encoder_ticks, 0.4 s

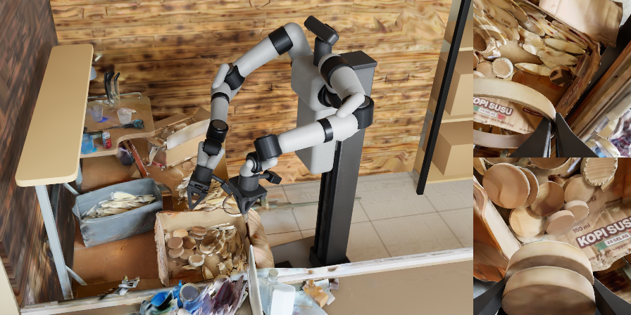R joints -60 0 -72 -77 -46 9 -65, 506 170 157, 39 15 -91, 37 88 30, 49. L joints -67 74 -54 -84 -41 -70 -48, 410 382 264, 12 0 -99, -27 96 -4, 4. Camera 838 1498 1267, -28 -78 -56, -94 34 0
1366,2053,1234,1167,1530,2148,1314,49,1290,2888,1428,1087,1581,1256,1498,4

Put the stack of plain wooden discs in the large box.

1500,1778,1289,1582,1340,2027,1471,6,1290,2888,1428,1087,1581,1256,1498,0
